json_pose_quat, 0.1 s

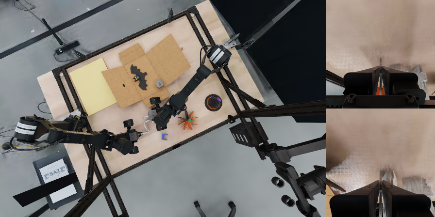R -142 57 32, 13 63 -77, -98 21 0, 3. L -211 161 32, -15 -62 -77, 97 -24 0, 3. Camera -201 4 871, 8 -3 -100, -43 -90 -1
{"right": {"position": [-0.142, 0.057, 0.032], "rotation": [0.263, -0.592, 0.731, 0.215], "gripper": 0.003}, "left": {"position": [-0.211, 0.161, 0.032], "rotation": [0.208, 0.739, 0.582, -0.269], "gripper": 0.003}}

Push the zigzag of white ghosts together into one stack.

{"right": {"position": [-0.146, 0.064, 0.033], "rotation": [0.263, -0.599, 0.723, 0.220], "gripper": 0.000}, "left": {"position": [-0.205, 0.149, 0.033], "rotation": [0.212, 0.730, 0.593, -0.266], "gripper": 0.000}}
